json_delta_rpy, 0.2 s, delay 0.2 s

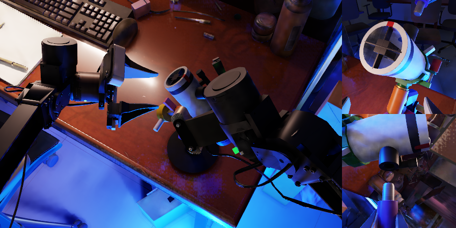R 339 -79 339, 77 11 -63, 54 42 73, 19. L 390 61 264, 5 -98 -17, -100 -4 -5, 71. Camera 2 -4 879, 48 4 -88, 2 -100 -3

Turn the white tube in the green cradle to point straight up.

{"right": {"position": {"x": -0.3, "y": -0.6, "z": 0.3}, "grip": 0.00}, "left": {"position": {"x": -2.7, "y": -7.5, "z": -1.7}, "rotation": {"roll": -2.1, "pitch": 6.9, "yaw": -1.1}, "grip": 0.82}}
